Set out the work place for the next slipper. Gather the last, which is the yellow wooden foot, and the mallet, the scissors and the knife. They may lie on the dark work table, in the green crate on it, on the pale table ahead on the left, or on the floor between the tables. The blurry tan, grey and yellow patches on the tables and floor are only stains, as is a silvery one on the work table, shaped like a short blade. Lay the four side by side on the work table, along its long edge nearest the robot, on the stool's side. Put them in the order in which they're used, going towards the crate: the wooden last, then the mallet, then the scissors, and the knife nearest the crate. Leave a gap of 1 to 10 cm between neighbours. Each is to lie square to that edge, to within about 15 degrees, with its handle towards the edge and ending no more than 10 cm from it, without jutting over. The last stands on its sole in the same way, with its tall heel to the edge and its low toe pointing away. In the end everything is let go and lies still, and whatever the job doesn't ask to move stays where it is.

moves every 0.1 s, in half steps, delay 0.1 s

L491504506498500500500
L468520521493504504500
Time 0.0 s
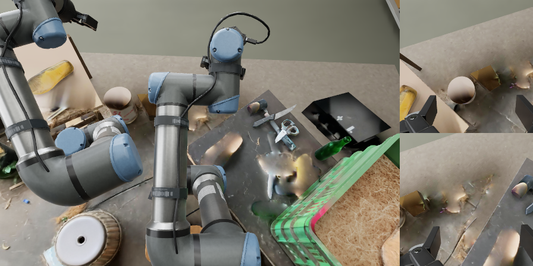C566 R536673383515589544595499469087 L411669423513588546596501471088

L432542545485508507500
L395568564479512508500
L362592575473516508500
L338618574469520506500
L322642567464524503500
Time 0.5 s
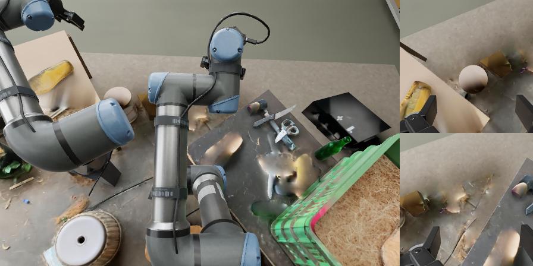C566 R536673383515589544595499469087 L387685436512595529592500461088

L315662552463528499500
L315676536464530495500
L324684516467530490500
L340682498471528488500
L362670483474526485500
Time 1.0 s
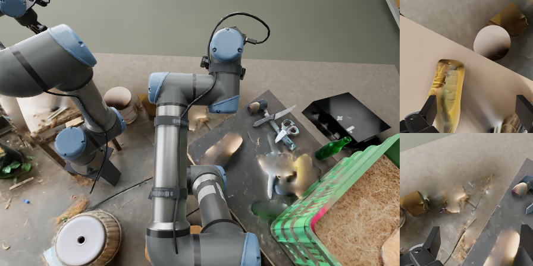C566 R536673383515589544595499469087 L347725443520598500581483444088

L391648475481524486500
L419616476485518487500
L451574481490512492500
L476532493495504497500
L493508497
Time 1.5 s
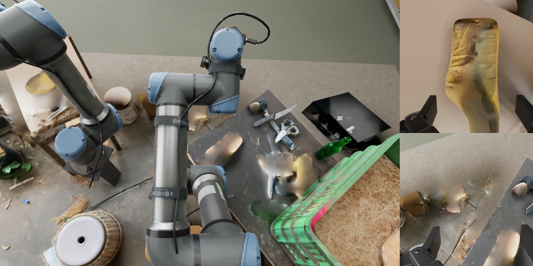C566 R536673383515589544595499469087 L331748439527595486571470436088

hold
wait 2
L504526497
L517584492500502500500
L531636483500504498500
L535630481
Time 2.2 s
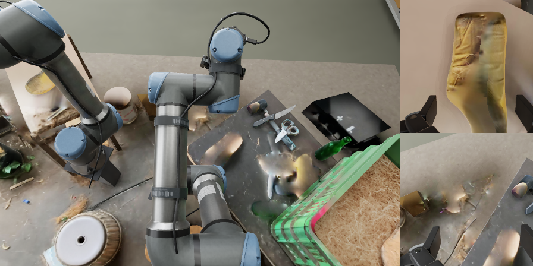C566 R536673383515589544595499469087 L333760438527595486571471436088

L522570487
L509520496
hold
hold
hold
L502500502500502500460
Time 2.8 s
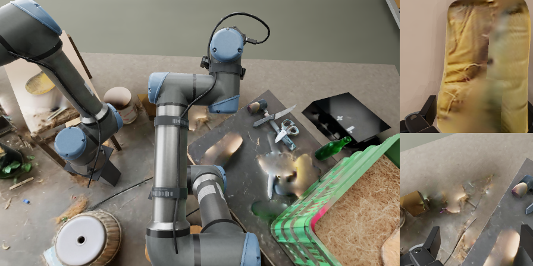C566 R536673383515589544595499469087 L335769436527595485570470435088

L502500502500502500460
L500500500500502500460
L498500500500500500460
L498500500500500500460
L498500500500500500460
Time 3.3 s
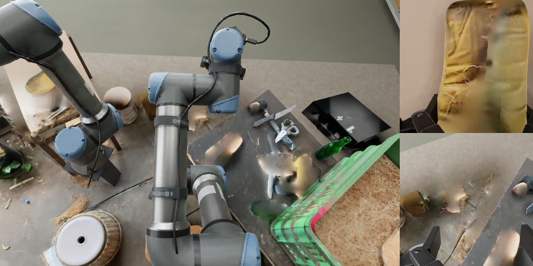C566 R536673383515589544595499469087 L336769436527595485569470435080

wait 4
L498488500
L500476500
L500466500
L498464500
L498464500
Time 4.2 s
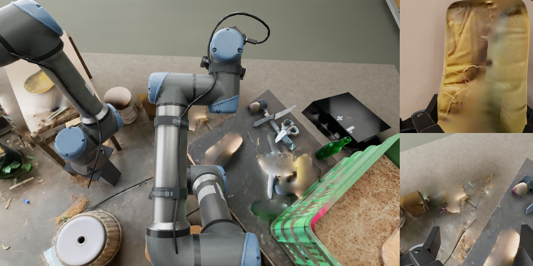C566 R536673383515589544595499469087 L336764436528595485569470435080

L498464500
L498468500
L498480500
L498490500
hold
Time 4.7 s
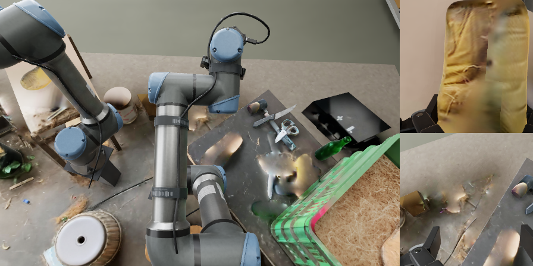C566 R536673383515589544595499469087 L336759436528595485569470435080

hold
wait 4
L510500508502504500490
L541498528506516499490
L589496557513534495490
L644496583520554490490
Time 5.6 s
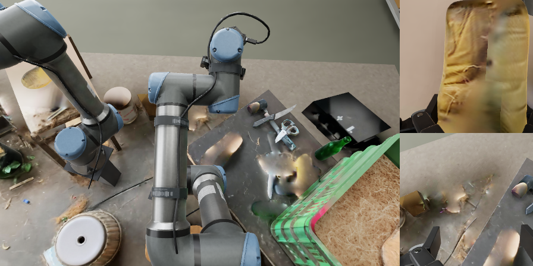C566 R536673383515589544595499469087 L341758440527595486563472428080

L693494595525572485490
L738490596531586481490
L782486583534596479490
L816482560538604476490
L714488530523570485490
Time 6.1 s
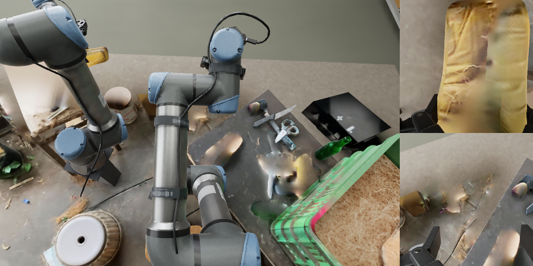C566 R536673383515589544595499469087 L395756460532594490501489401080

L726486505525574483490
L757482480528584478490
L736482478524576479490
L731480451524574477490
L743476422525580474490
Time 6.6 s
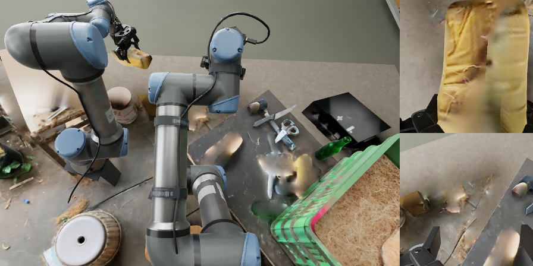C566 R536673383515589544595499469087 L442752458539591487449509414080

L724478426523574475490
L702478408522570477490
L699476384521572475490
L684478391518564476490
L648480388516556478490
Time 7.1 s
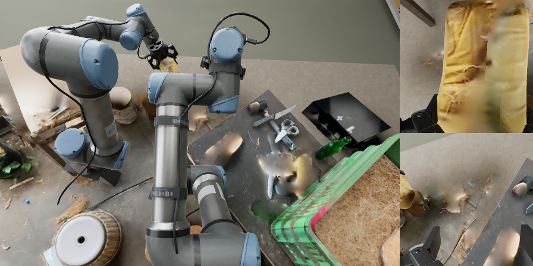C566 R536673383515589544595499469087 L495746434547585477414537464080

L635480382514554477490
L666474345517566472490
L616478380512550477490
L570488422507530486490
L529496463503514493490
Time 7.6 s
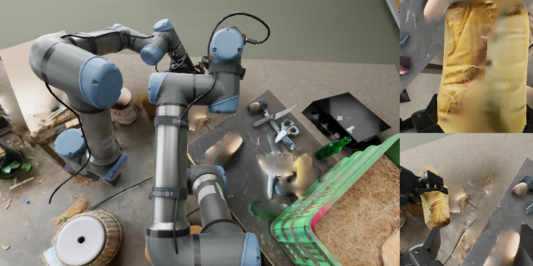C566 R536673383515589544595499469087 L520742410550580467415553501080

L510500488
L501502496
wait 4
L523506473503510495490
L571518408509534484490
L623536315514564471490
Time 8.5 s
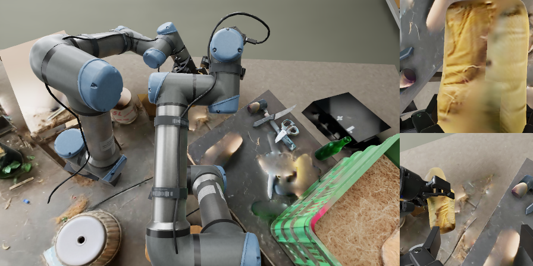C566 R536673383515589544595499469087 L525742404550579465418556509080

L647550233518588458490
L595536307512562469490
L573532299510560467490
L553526311508554470490
L552528293508558470490
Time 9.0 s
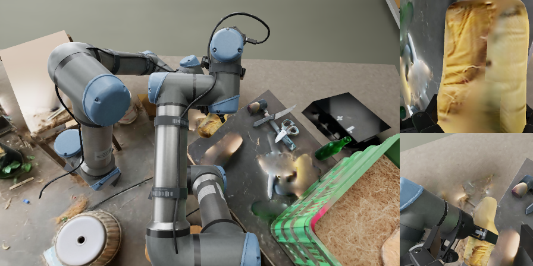C566 R536673383515589544595499469087 L549750355547570446453571552080

L519514404503526485490
L503506475499506496490
hold
hold
hold
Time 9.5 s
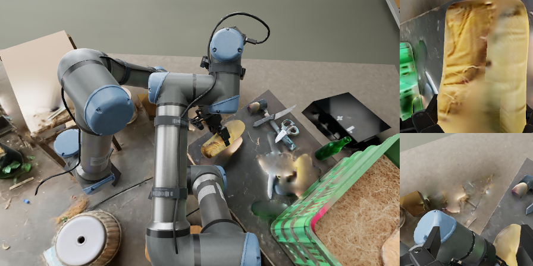C566 R536673383515589544595499469087 L551752343545568441464574557080

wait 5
L500518500
L502550498
L501564496
L501542496
L499512496
hold
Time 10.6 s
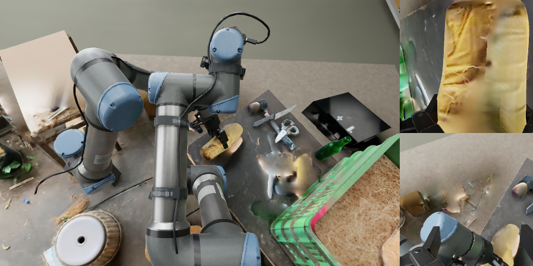C566 R536673383515589544595499469087 L551761342545568441464574557080

hold
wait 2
L502498498502502500514
L502498498502502500508
L500500500502500500508
L500498502500500500506
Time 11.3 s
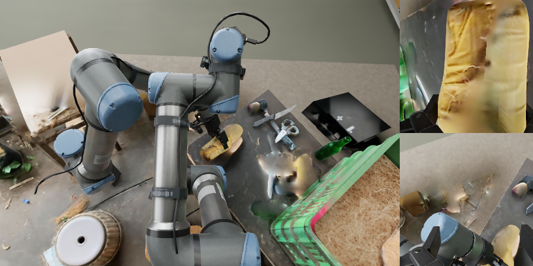C566 R536673383515589544595499469087 L551760342544568442465573558088

L492500512
L486500521
L484500524
L482500522
L481500524
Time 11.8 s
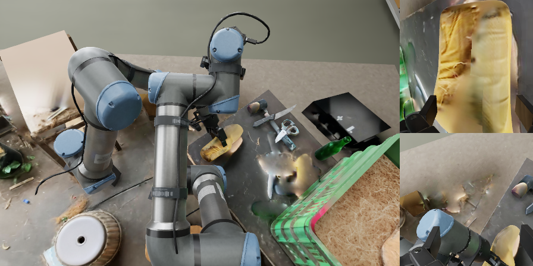C566 R536673383515589544595499469087 L549760345544568441465573558087

L482502524
L482502524
L482502524
L482500524
L484492520
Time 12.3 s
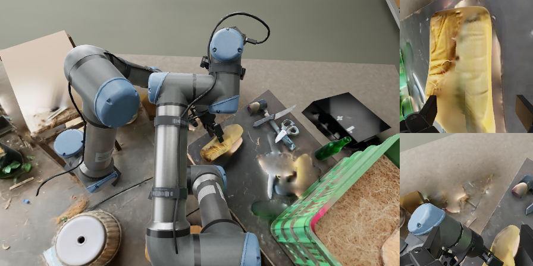C566 R536673383515589544595499469087 L545760350544568441465574558087

L484484520
L482480522
L484480522
L489486517
L489484517
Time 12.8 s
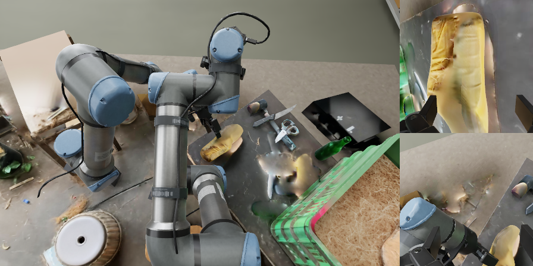C566 R536673383515589544595499469087 L542756354544568441465574558087

L488484519
L486478523
L486478523
L489484517
L494492509
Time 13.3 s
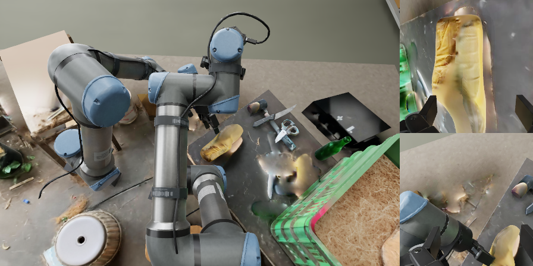C566 R536673383515589544595499469087 L539752358544568441465574558087

L499500504
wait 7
L494496522500494500500
L481486577500484500500
L456470652500468500500
L422456718500454500500
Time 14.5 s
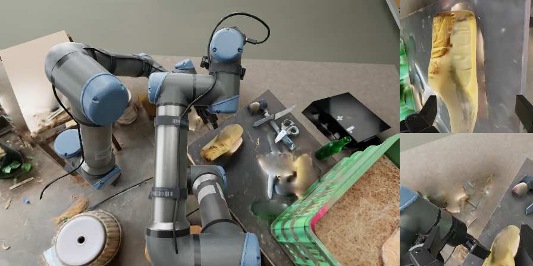C566 R536673383515589544595499469087 L536750370549568445459573554087

L387446756500444500500
L355442767500440500500
L398460670502462500500
L386462650502464500500
L379462635502464500500
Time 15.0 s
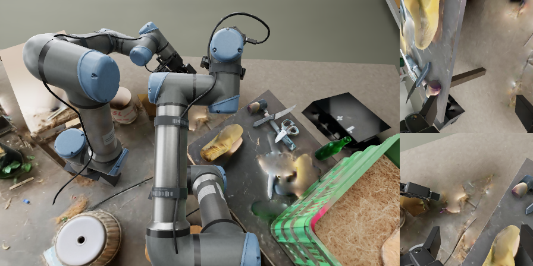C566 R536673383515589544595499469087 L513740416565568466443573537087

L347454660500456500500
L398470599500472500500
L452486543500488500500
L488496511
hold
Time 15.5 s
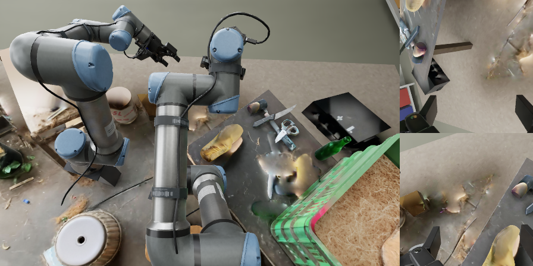C566 R536673383515589544595499469087 L492734438571568480436573524087

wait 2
R504506499
R511526494495502503500
R523556485489504508500
R536586474482506514500
R546612464482506520500
R551630451481508524500
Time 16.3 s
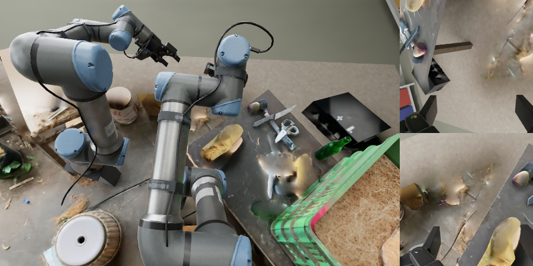C566 R541686379509593535594503466087 L492734438571568480436573525087

R554642436482512532500
R551648420485516536500
R547648409492518540500
R534644399499520543500
R523632395505522546500
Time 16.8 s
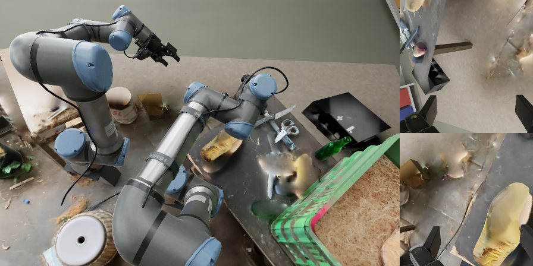C566 R552719361486595527585526455087 L492734438571568480436573525087

R512620398511524545500
R503604403519526541500
R494588411522528536500
R488570423524528530500
R485554436523526524500
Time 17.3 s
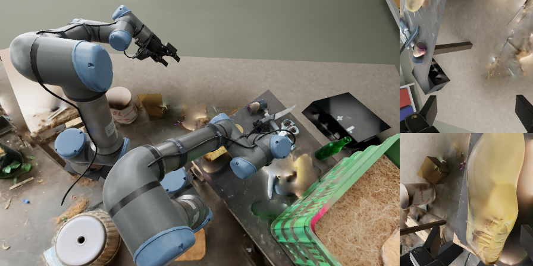C566 R552741339464583544562556445087 L492734438571568480436573525087

R486540452522522518500
R489528466517518513500
R494516479511512506500
R498508490505506503500
hold
